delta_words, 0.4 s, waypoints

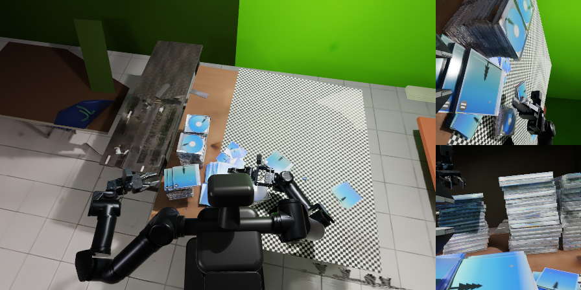R 60 1227 518, -97 17 20, 15 98 -11, 28. L -330 1148 449, 82 41 39, 43 1 -90, 36. Camera 1365, -1 87 49, 100 1 0

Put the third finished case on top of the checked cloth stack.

R left 65 up 15 away 1 tipaway 2 ccw 9 tipleft 4 close 1 L left 4 up 2 near 2 tipaway 0 open 4
